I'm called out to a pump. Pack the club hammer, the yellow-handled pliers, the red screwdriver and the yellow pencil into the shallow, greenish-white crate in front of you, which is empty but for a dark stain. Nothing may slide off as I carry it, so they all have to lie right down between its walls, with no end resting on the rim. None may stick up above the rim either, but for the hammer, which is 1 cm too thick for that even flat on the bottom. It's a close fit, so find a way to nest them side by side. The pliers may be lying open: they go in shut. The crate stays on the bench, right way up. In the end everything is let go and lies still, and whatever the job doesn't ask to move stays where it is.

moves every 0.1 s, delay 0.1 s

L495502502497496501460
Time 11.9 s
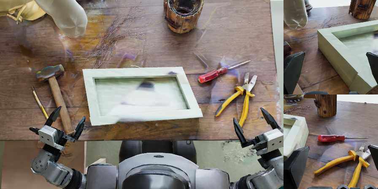C582 R572680254466528590594502535082e556689190 L436684256538526589592496461082e450693193

L490504504494491503460
L486505505492489504465
L485505505493490504484e489492494
L484505505493491503494e488491494
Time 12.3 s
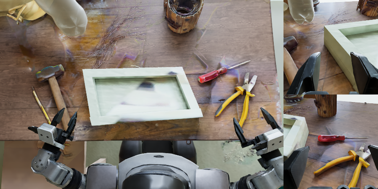C582 R572680254466528590594502535082e556689190 L431685257527534590596496473033e449692193

L486505505494492502500
L486505505494492501500
L486505505494492501500
L484505505494492501500
